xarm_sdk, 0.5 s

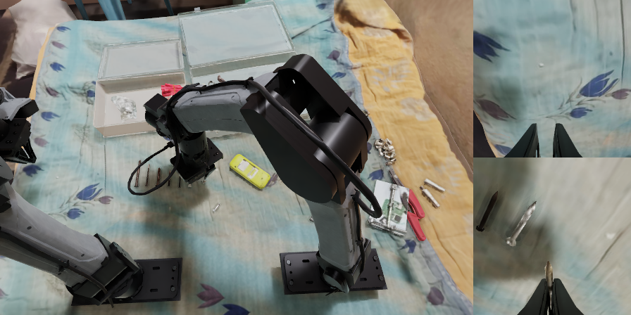R 229 68 44, -5 -2 -100, 58 -81 -2, 5. L 240 427 144, -1 -1 -100, -1 -100 1, 13. Camera -41 3 629, 48 -4 -88, -5 -100 2
right.set_servo_cartesian([229.1, 68.1, 44.2, -179.0, 3.0, 35.5])
right.set_gripper_position(45)
left.set_servo_cartesian([240.1, 426.8, 143.9, 179.4, 0.8, -0.6])
left.set_gripper_position(116)

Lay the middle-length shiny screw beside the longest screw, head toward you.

right.set_servo_cartesian([241.8, 79.1, 24.0, -179.1, 4.1, -1.1])
right.set_gripper_position(0)
left.set_servo_cartesian([240.1, 426.7, 143.7, 179.5, 0.8, -0.6])
